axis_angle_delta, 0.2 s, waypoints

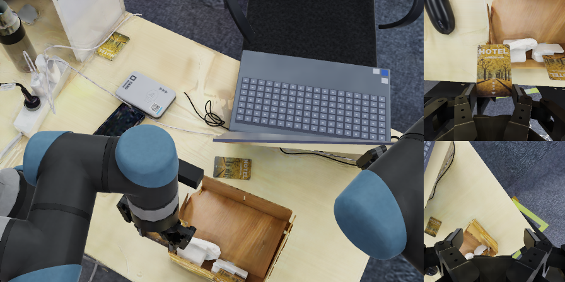R 337 -248 304, 1 1 -100, -66 -75 -2, 85. L 188 68 171, -9 1 -100, -1 -100 -1, 49. Camera 12 -120 984, 42 20 -88, 43 -90 0

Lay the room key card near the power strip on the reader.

left position: 2.8 3.5 3.0; rotation: 0.02 -0.89 0.45 2.2; gripper: 3.9
